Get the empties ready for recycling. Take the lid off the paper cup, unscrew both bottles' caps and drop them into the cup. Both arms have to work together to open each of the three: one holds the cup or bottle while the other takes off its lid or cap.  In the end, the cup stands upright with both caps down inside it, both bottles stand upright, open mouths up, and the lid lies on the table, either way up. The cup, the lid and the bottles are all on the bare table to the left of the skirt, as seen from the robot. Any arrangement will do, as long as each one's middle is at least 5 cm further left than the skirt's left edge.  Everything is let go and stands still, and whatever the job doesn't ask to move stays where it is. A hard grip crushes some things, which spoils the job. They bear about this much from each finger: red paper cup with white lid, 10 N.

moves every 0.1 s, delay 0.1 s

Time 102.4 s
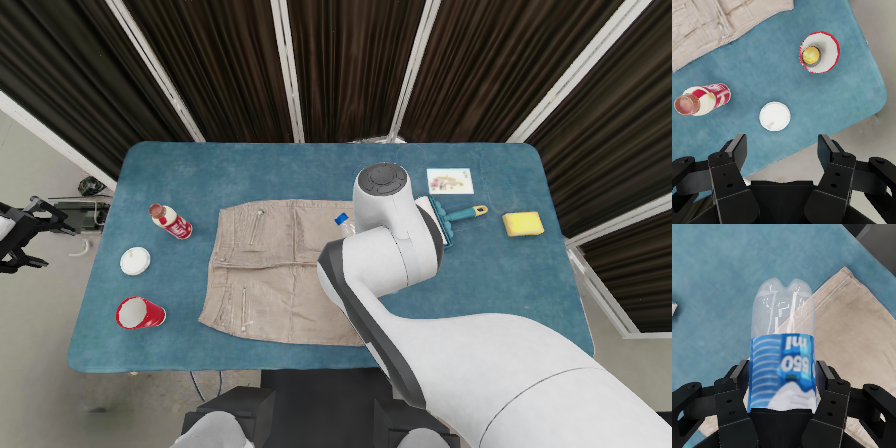C569 R524676292510599489430500429057e549554201 L366645292500600500451500413062e413553185

R449506497509486509490
R449506497509486510490
R449506497508486510490
R449506497508487511490
R449507498508488511490
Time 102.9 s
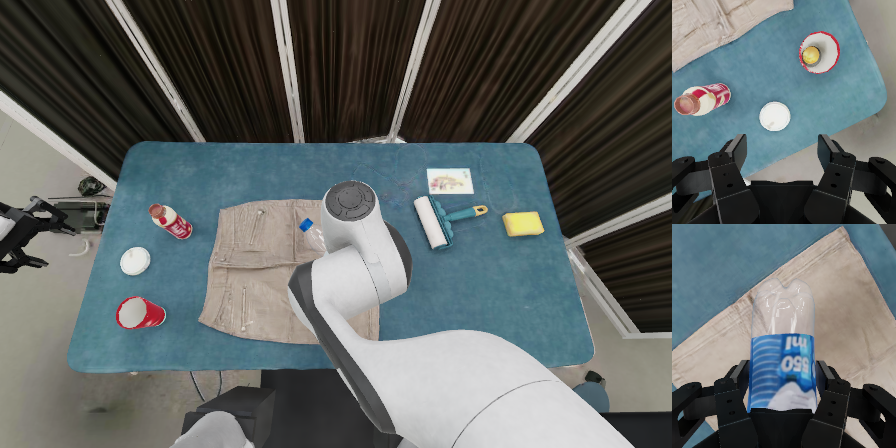C569 R508677292502600498441500419057e547554200 L366645292500600500451500413062e413553185

R449508499508488511490
R450510500508489510490
R450511500508489510490
R450511501508489511490
R450511501508490511490
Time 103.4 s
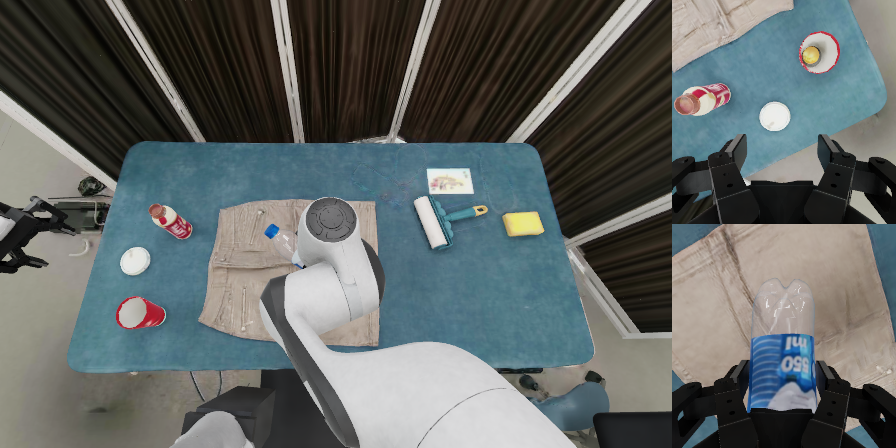C569 R489678291487599505453498412057e543554200 L366645292500600500451500413062e413553185

R450511502508491511490
R450510504508491511490
R449509505508491511490
R449509507508492512490e478510515
R449509508509493512490e479511517
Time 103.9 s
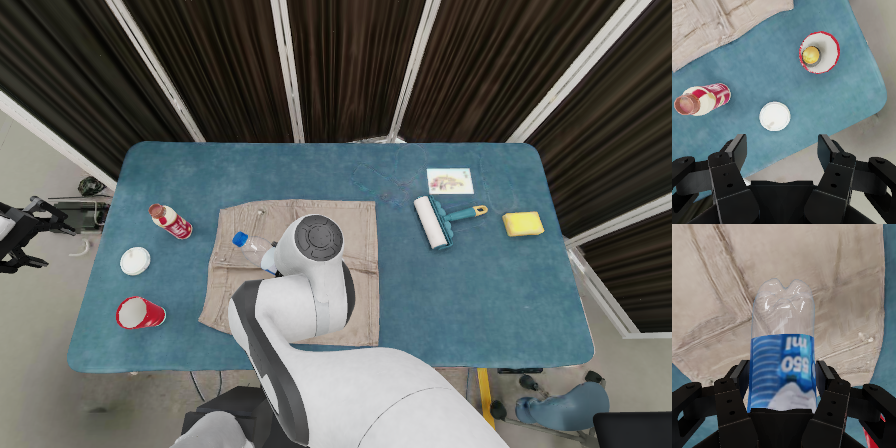C569 R468680290468594509464497407057e536556202 L366645292500600500451500413062e413553185

R451509509508494512490
R452509510508494512490
R452509510508494513490
R451509511508495513490
R451510511508496513490
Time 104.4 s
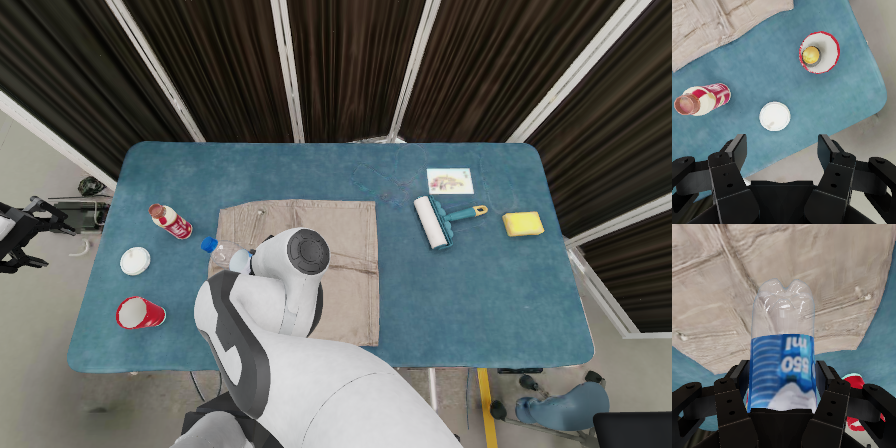C569 R450681289450586511472497404057e530560207 L366645292500600500451500413062e413553185

R451510511508496513490
R451511511507497514490
R451512511507497514490
R452514512507498514490
R451515512507498514490
